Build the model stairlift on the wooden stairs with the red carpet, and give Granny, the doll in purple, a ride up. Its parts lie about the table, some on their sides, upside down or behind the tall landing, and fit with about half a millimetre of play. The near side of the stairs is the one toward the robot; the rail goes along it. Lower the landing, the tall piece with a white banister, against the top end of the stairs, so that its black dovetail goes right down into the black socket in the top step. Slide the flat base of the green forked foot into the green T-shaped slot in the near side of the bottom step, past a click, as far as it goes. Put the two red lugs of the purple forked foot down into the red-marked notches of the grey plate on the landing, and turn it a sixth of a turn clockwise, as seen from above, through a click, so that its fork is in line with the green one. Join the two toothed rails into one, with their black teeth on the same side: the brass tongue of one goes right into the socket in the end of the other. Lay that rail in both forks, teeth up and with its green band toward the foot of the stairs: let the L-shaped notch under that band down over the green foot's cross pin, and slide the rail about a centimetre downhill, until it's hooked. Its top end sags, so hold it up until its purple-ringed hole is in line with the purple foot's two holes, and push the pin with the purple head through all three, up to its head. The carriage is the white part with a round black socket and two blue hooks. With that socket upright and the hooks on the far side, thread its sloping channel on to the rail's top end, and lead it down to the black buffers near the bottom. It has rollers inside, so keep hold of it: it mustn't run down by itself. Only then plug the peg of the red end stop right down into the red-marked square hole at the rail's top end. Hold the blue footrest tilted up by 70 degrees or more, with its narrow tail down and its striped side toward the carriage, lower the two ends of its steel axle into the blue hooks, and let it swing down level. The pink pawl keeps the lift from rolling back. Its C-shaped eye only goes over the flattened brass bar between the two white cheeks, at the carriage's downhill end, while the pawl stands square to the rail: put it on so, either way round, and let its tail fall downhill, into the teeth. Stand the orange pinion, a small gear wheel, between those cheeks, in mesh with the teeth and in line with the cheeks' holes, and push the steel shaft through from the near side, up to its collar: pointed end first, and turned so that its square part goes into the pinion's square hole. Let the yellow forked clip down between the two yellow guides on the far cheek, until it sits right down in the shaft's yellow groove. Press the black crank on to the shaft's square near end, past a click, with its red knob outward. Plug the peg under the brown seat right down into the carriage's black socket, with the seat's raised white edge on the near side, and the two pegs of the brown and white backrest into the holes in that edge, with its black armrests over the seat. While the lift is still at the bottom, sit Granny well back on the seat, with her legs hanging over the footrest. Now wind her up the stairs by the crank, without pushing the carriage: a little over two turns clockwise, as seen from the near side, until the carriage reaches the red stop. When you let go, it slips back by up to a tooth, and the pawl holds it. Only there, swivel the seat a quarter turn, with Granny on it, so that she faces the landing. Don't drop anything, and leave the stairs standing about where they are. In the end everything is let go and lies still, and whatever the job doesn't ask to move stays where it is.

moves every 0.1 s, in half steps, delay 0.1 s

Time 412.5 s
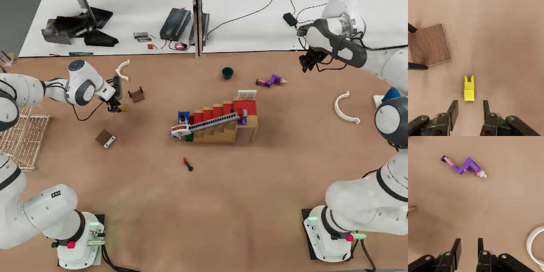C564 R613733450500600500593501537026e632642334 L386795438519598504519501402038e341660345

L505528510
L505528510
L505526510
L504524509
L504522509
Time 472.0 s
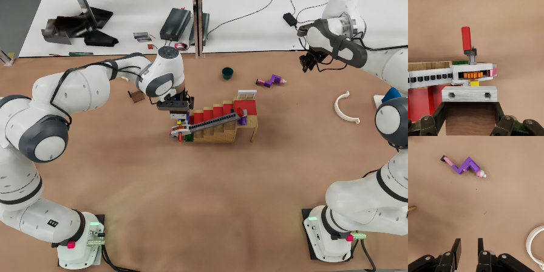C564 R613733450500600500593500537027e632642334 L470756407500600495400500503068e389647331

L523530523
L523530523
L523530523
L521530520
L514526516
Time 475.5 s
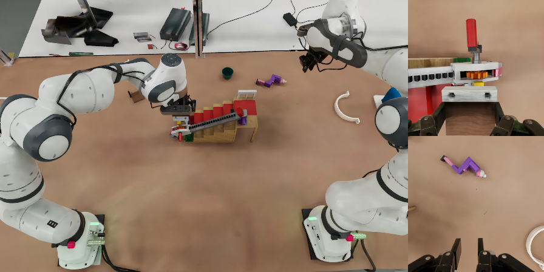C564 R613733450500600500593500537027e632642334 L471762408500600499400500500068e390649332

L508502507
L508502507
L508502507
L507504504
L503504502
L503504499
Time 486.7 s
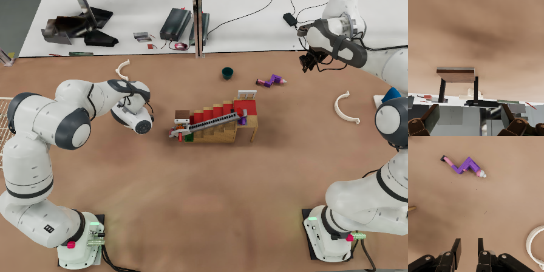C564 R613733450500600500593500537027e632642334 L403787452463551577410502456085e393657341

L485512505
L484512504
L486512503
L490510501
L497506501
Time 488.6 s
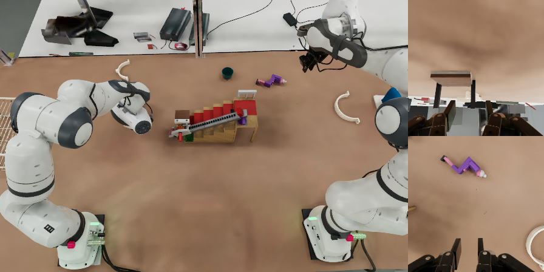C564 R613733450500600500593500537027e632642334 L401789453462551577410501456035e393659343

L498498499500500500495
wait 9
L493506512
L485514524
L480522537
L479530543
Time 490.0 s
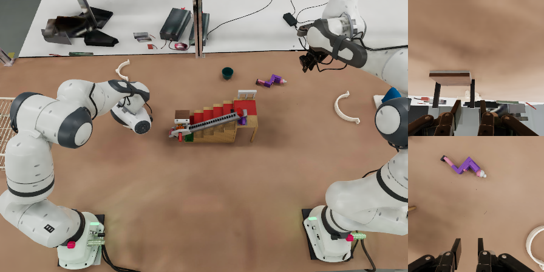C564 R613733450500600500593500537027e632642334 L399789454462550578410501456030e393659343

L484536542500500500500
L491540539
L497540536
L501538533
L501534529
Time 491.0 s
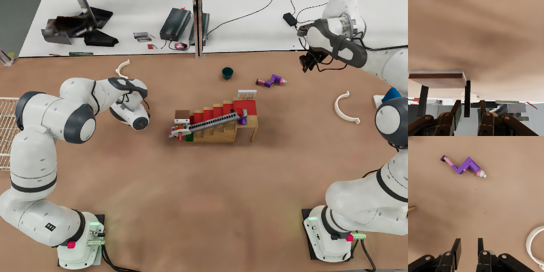C564 R613733450500600500593500537027e632642334 L395792461461549578411500455030e392664348

L504526516
L503524514
L504524512
L504524512
L503520511
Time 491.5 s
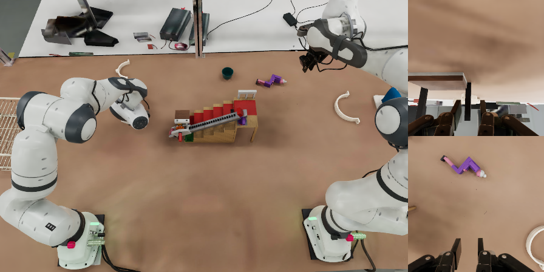C564 R613733450500600500593500537027e632642334 L395793462461549578410500455030e392665349

L502516508
L501508505
hold
hold
L501494498
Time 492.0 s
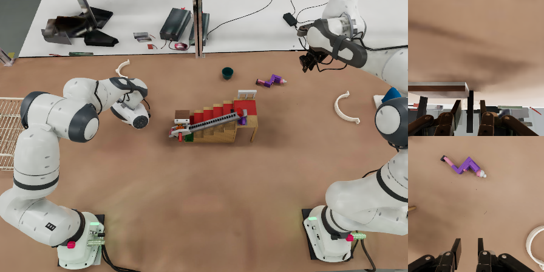C564 R613733450500600500593500537027e632642334 L395796464462550578410500456030e393668351

L499496497
L500496496
L500496496500500500470
L500496496500500500470
L500496496500500500470
L500496496500500500486
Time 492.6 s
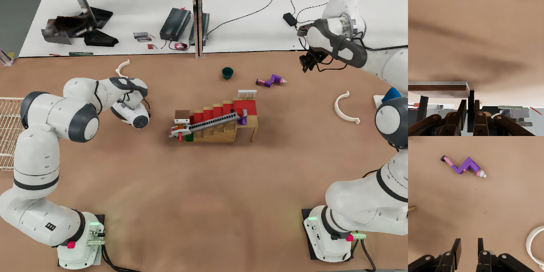C564 R613733450500600500593500537027e632642334 L396796464462550578410501456009e393668350

L499496497500500500491
L499496497500500500491
L499496497500500500491
L499496497
L499496497
L499496497
L499496497
L499496497
L500496496
L499496497
L499498497
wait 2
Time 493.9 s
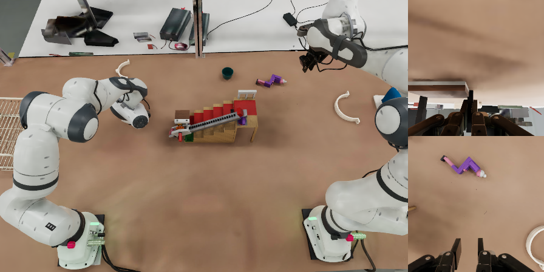C564 R613733450500600500593500537027e632642334 L395796463462551578410501456009e393667350

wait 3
L502494501
L502490501
L500480500
L500474500
L499468497
L499464497
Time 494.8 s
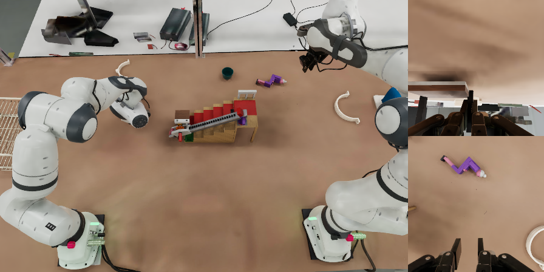C564 R613733450500600500593500537027e632642334 L396793464462550578410501456009e392666349

L498460496
L498458496
L500448493492500505491
L502438489488500504491
L511420478475498503491
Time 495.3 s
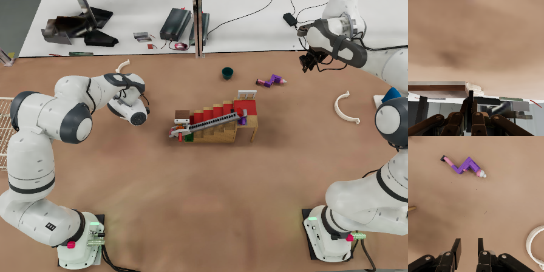C564 R613733450500600500593500537027e632642334 L397786464463550579410503456009e390661346

L520404470466498503491
L530388462455502501491
L537380459449504499491
L537388455445506497491
L538398453444508496491
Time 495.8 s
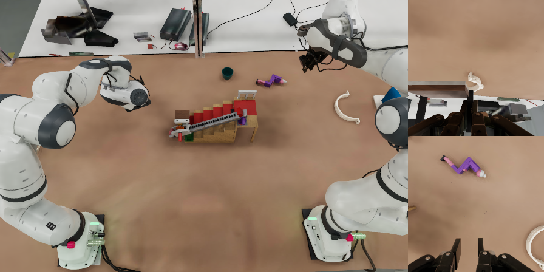C564 R613733450500600500593500537027e632642334 L403765458463569562410491456009e384649335

L546418448445510495491
L550436444444510496491
L560454443445510495491
L570466447443510494491
L555482468459508494491
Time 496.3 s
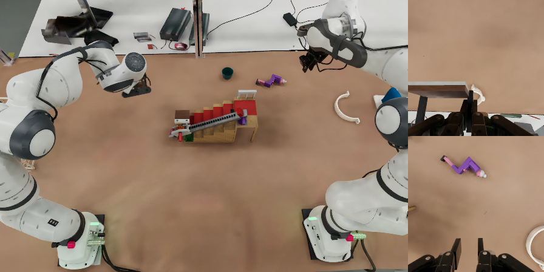C564 R613733450500600500593500537027e632642334 L412751448468586540408482464009e380643327

L559492468459510491491
L565502462453510488491
L552508473461508491491
L564512476458510488491
L574518470453512485491
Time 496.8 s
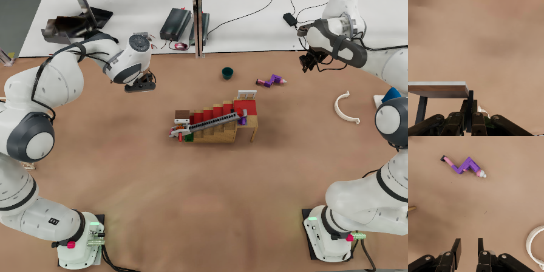C564 R613733450500600500593500537027e632642334 L421746438472594519406478473009e381643328

L566522479460510485491
L575522477457510483491
L581522470453510481491
L570518477459510482491
L578516475459512480491
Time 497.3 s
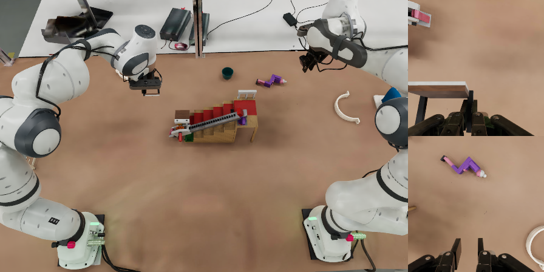C564 R613733450500600500593500537027e632642334 L431747429477597498404478481009e383647333

L584516466453512476491
L574514470460510478491
L581514470459510475491
L588512462456510473491
L582512465459510475491
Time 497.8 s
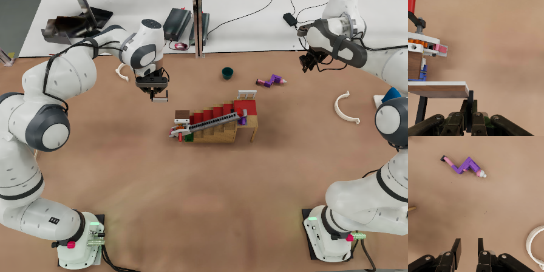C564 R613733450500600500593500537027e632642334 L440747422484597481402481488009e385651338

L588510462460510473491
L593510458458510472491
L587508461461510472491
L583510464464508474491
L577512470469508474491
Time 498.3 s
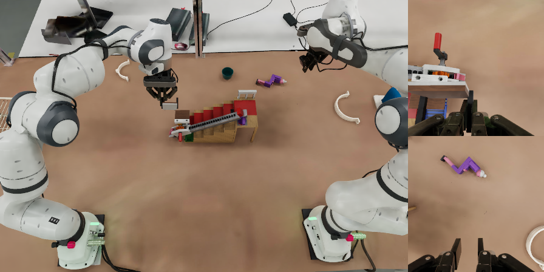C564 R613733450500600500593500537027e632642334 L452748413491592463401488495009e388658344

L570512473472508476491
L556510480476506478491
L545516488481506481491
L537520492483504482491
L535524493484504483491
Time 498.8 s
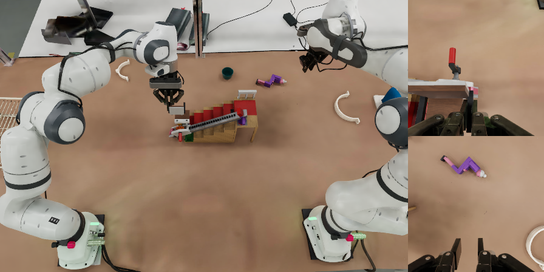C564 R613733450500600500593500537027e632642334 L459750408495589455400493497009e390662348

L534524495486504484491
L533520496486504484491
L533520499489504484491
L531522503489504484491
L530522504490504485491
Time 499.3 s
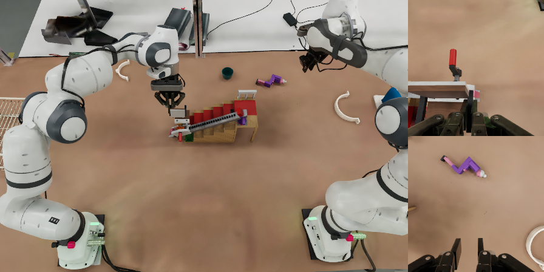C564 R613733450500600500593500537027e632642334 L460753406495588452400493498009e390664349

L530520504490504485491
L529516506490502485491
L531512507493502484491
L531510507493502484491
L529508506493502484491
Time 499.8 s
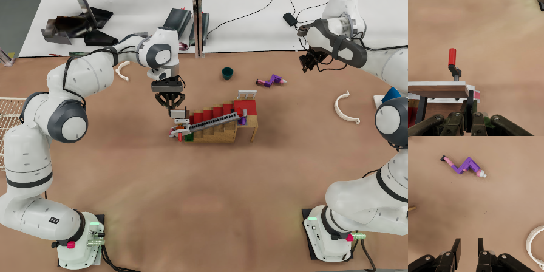C564 R613733450500600500593500537027e632642334 L460755406495587452400493498009e391665349

L527508505492504486491
L525508506494502487491
L517506506494502491491
L511504505496500495491
L503498502
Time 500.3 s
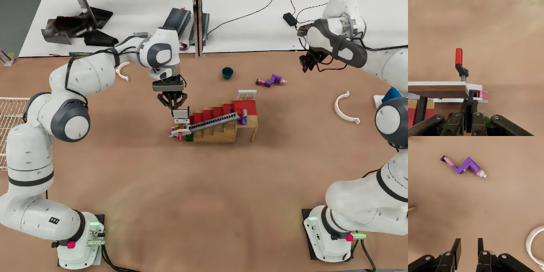C564 R613733450500600500593500537027e632642334 L464756407500586449400500499009e391667351

L499494497
L494492494
L494492494
L493494496
L493496496
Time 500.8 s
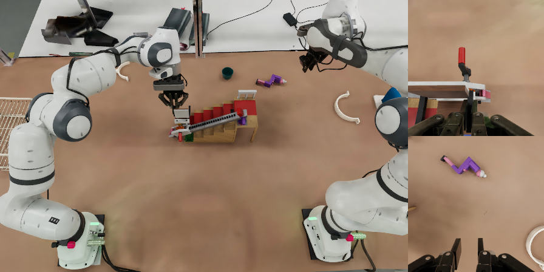C564 R613733450500600500593500537027e632642334 L465756407501586448400500499009e392669352

L495498497
L495498497
L495498497
L495498497
L495498497
L495498497
L495498497
L497498498
L498500496
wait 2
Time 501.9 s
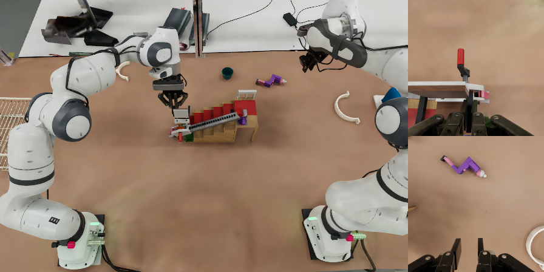C564 R613733450500600500593500537027e632642334 L464755407500586448400500499009e391668352

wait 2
L501502503
L502502504
L502504504
L502508504500502500491
L502512504
L501516503
L502520504
L501522505
L502520508
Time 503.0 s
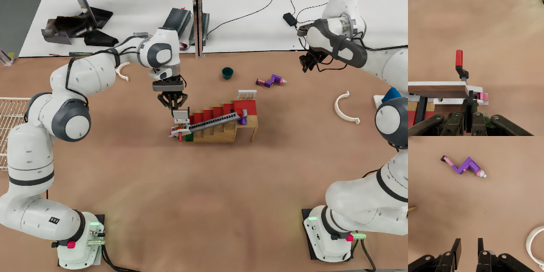C564 R613733450500600500593500537027e632642334 L464756406500585448400499499009e391668351

L502516508
L502514508
L502514508
L502512508
L502512508
L502510508
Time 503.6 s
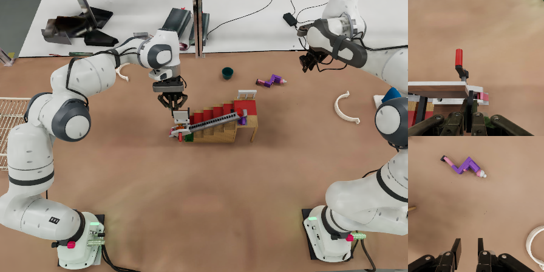C564 R613733450500600500593500537027e632642334 L464757406500585448400499499009e391668352

L502508508
L503506507
L503500507
L503498507
L502496504
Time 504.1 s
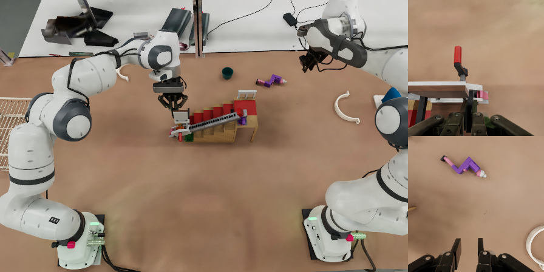C564 R613733450500600500593500537027e632642334 L464759407500586448400500500009e391669352

L502496501
L502498497
L500498496
L500500496
L500500496
hold
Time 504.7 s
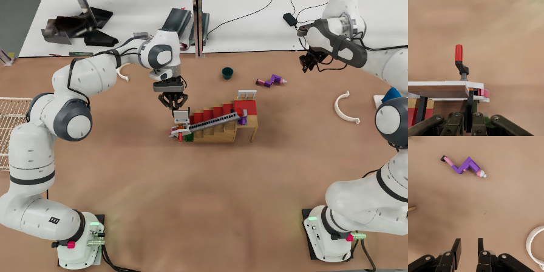C564 R613733450500600500593500537027e632642334 L464759407500586449400500500009e392669352

hold
hold
hold
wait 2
L500502500497500501491
hold
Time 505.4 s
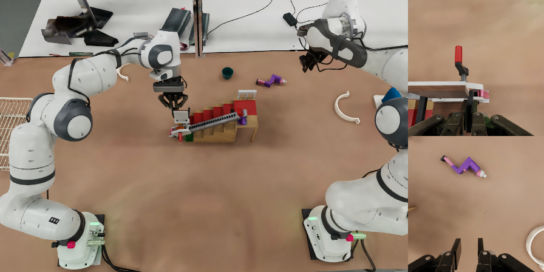C564 R613733450500600500593500537027e632642334 L464758407499585448400500500009e392670352

L502504501
L502506501
L502506501
L500504500
L500504500
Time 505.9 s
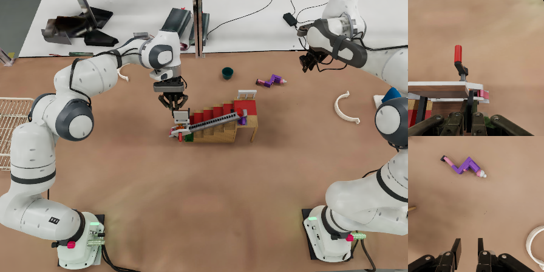C564 R613733450500600500593500537027e632642334 L464759407499585447400500500008e392671353

L500508500
L500512500
L500514500
L502516501
L502514501
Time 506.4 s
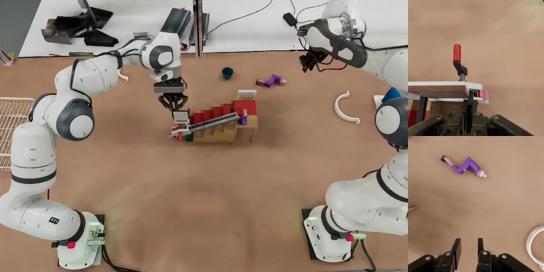C564 R613733450500600500593500537027e632642334 L464761407499584447400499501008e392672353

L502512504
L502514504
L501514505
L500516507504500500491
L499518509
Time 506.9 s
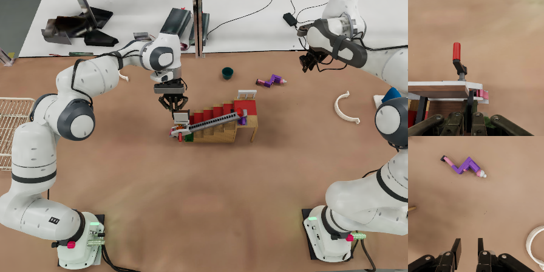C564 R613733450500600500593500537027e632642334 L463762407499584446400499500008e392672354

L500514507
L499514506
L501506503
L502498501503500499491
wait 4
R499498509502498501518 L500498500500500500518
R496498519503494502518 L501498498500500500518
R494522534508484507518 L500498500500500500518
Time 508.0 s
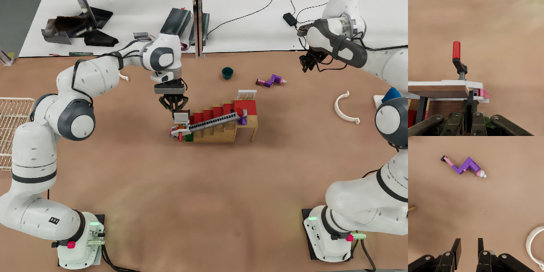C564 R613733450500600500593500538033e633642334 L464763407499585447400499501013e392672354

R490548548509476512505 L500496500500500500509
R491554546509480512500
R490572548510476515500 L498492503
R487578548513470517500 L499486506
R487562537512474514500 L499486506
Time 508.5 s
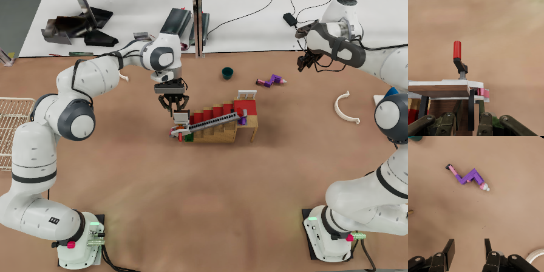C564 R612740457493600506586503550044e635645338 L464762407499585447400499501026e392672354

R487564537514470516500 L498478508
R484566537518466516500 L495472511
R481572542522462518500 L497464517
R482580545524460519500 L497458524
R481586547526458518500 L500458531
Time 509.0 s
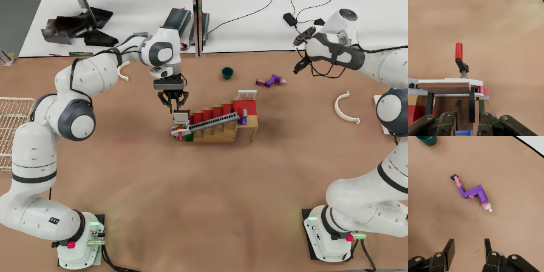C564 R610754466480597516571503570044e641651345 L464756410499585448400500501026e393673354

R480586549526458518500 L501460533
R477586549527460517500 L489460526500494504500
R474586550527462517500 L478460517502488508500
R476564539522472513500 L474470508502486508500
R475562541521474512500 L455472494506478513500
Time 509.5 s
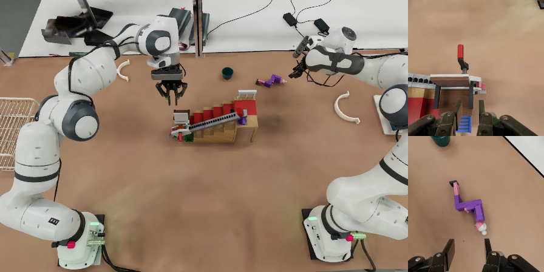C564 R609769474468592525553495585044e649659352 L463748415500586449400499499026e394674354

R474562547522474511500 L435472484510470518500
R477552545520478510500 L434476478512470519500
R474560543515484507500 L420476470515466521500
R472568539509490505500 L413478461517460522500
R475550529505494503500 L411482458520454521500
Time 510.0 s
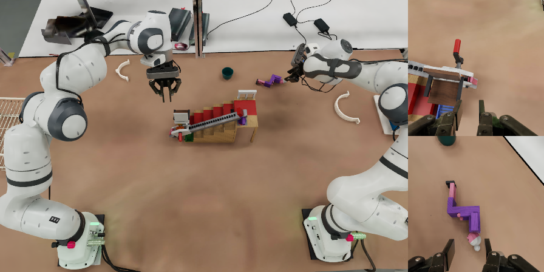C564 R607781479460587530542488590044e655670358 L456744416500590456402492484026e388664349

R478530524504496500500 L407484453520450521500
R481512519 L408484451521448520500
R486500515 L411484450520446517500
R488498512 L415486451521444515500
R488500509 L419486453521444512500
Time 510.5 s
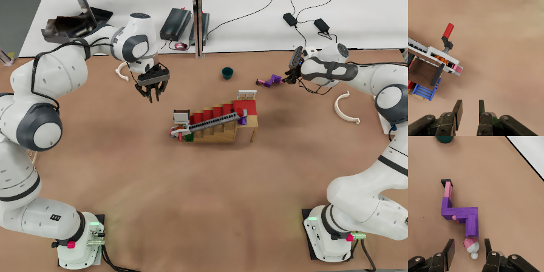C564 R605785482459586531541487590044e655675361 L441740413498596471413484453026e380647333

R490502505 L420486454521444508500
R492504505 L420484454522444506500
R496506502 L420484454522442506500
R501506503 L419484453521442504500
R502504501 L419482453521444501500
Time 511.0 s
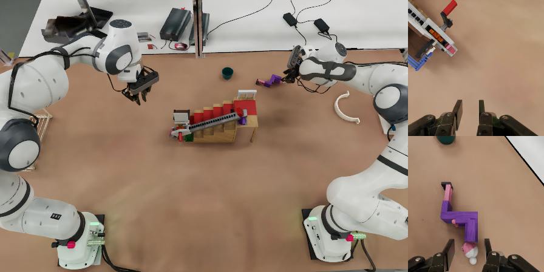C564 R604786483459586531539486591044e655676362 L428737409498599485433487427026e375637316

L424484456519448500500
L433486460515456498500
L445490464513462498500
L454492468509468496500
L463494473508472495500
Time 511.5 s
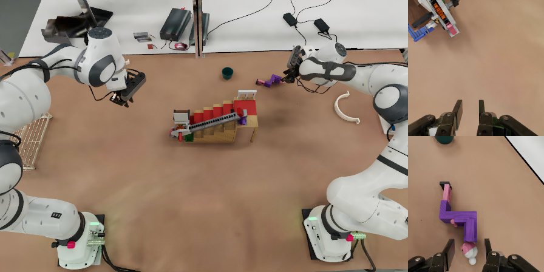C564 R604786483459586531540486591044e655676362 L418734406498600494450494414026e372633303

L468496476506476494500
L471496478506480494500
L473496479506480494500
L475496480506480494500
L475494480505480496500
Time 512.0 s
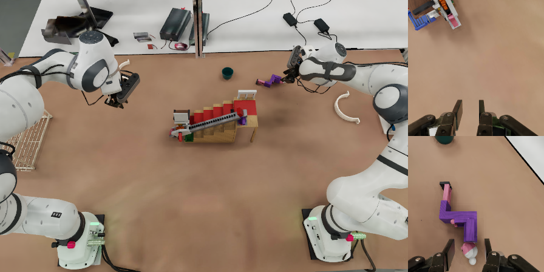C564 R604786483459586531540486591044e655676362 L413733404498600498458498409026e371632296

L479494480503482495500
L485496482503486495500
L490498485501488494500
L492500486501490494500
L494500487501490494500
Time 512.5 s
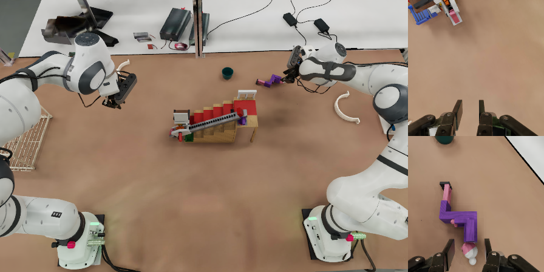C564 R604786483459586531540486591044e655676362 L411733403498600500460499408026e371631294

L494500487500490496500
L493498489500492496500
L495498490499494497500
L497498493
hold
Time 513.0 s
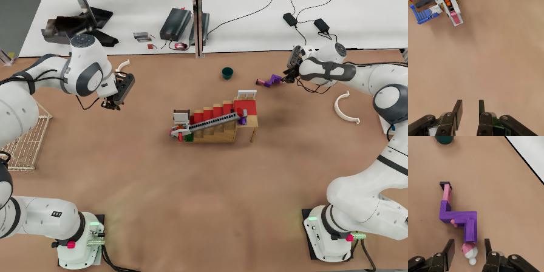C564 R604786483459586531540486591044e655676362 L410733401500600500464500407026e371631292

hold
L502502504
L502502504
L502502504
L502502504
L502502504
L502502504
L502502504
L502502504
L502502504
L502502504
L502502504
L502502504
L502502504
L502500504
L502500504
hold
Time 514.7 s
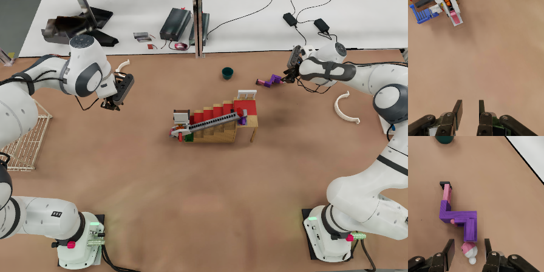C564 R604786483459586531540486591044e655676362 L410733401501600500465500406026e371631291

hold
hold
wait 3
R495514504
R488528509
R482540515
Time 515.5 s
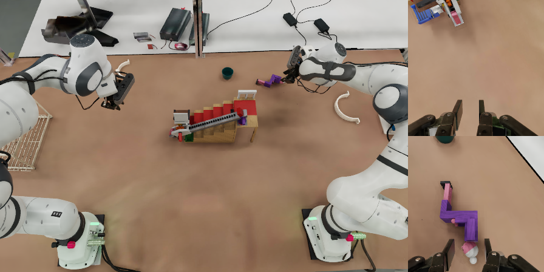C564 R604787482460586530540487591044e654676362 L410733402501600500465500406026e371631292

R476546520
R477542526
R480540532504500505500
R484538537506500506500
R486536538506502506500
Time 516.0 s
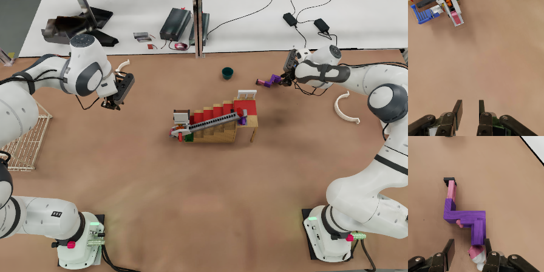C564 R601791481461587529539488591044e652678364 L410733402501600500465500407026e371631292

R485534536504502505500
R483538532504500505500
R481540528
R480542525
R481544524
